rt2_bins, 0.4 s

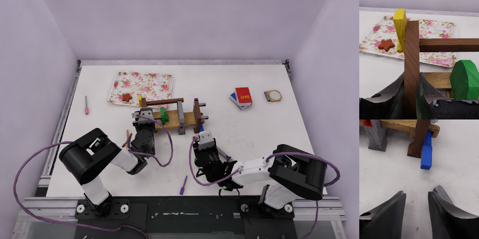R 241 -79 53, 93 15 -34, 21 -96 16, 30. L 349 158 124, 99 13 2, 13 -99 0, 14. Camera -189 24 952, 53 -1 -85, 0 -100 0

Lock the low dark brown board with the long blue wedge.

0 128 124 126 145 126 134 166 128 128 128 128 128 128 255
